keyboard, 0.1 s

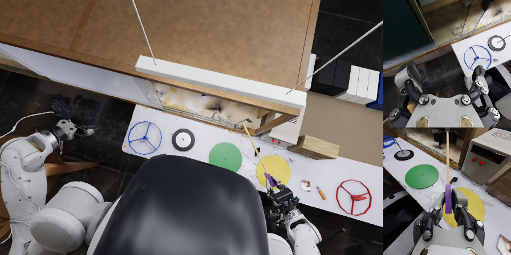R 342 948 -60, -37 32 87, 91 -6 41, 13. L -414 813 185, 48 60 64, 79 2 -61, 120. Camera 1027, 0 98 18, 100 0 0

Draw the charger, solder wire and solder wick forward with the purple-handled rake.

R> a13 f3 w21 e4 x13
